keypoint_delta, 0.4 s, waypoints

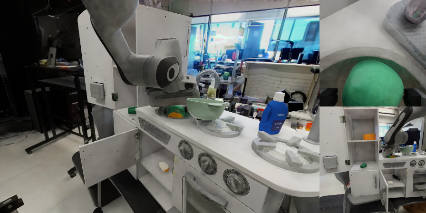R 74 222 615, 18 94 27, 98 -16 -10, 77. Camera 484, 1 32 95, 100 -3 0

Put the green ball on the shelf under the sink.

R501502503512499503495499504
